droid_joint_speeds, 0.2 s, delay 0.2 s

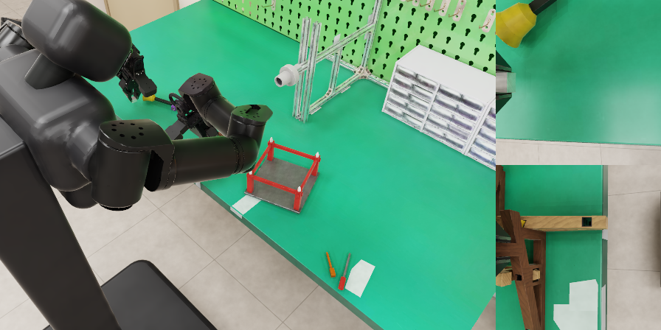R joints -67 -9 97 -81 39 -11 73, 434 74 83, 24 0 -97, -2 100 -1, 14. L joints -28 67 -55 -93 -31 24 -73, 409 492 56, 2 26 -97, -100 8 0, 20. Camera -202 -740 1057, 49 49 -72, 72 -70 1

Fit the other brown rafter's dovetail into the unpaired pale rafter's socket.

[0.00, 0.02, 0.00, 0.04, 0.00, -0.02, -0.02, 1.00, 0.00, 0.00, 0.00, 0.00, 0.00, 0.00, 0.00, 1.00]
